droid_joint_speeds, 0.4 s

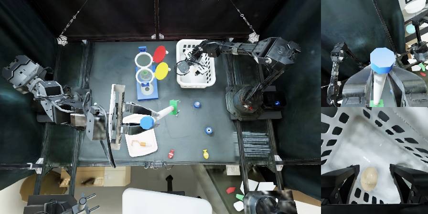R joints -37 4 32 6 50 -74, 185 -193 58, -3 9 -100, 83 56 3, 56. L joints -38 1 -30 47 48 -17, -214 1 567, -9 -99 -12, -91 13 -40, 12. Camera -320 -10 1021, 29 0 -96, -1 -100 0

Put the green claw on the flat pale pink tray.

[0.00, -0.25, -0.26, -0.02, 0.51, 0.07, 0.05, 0.45, 0.08, -0.42, -0.93, 0.21, 0.42, 1.00]
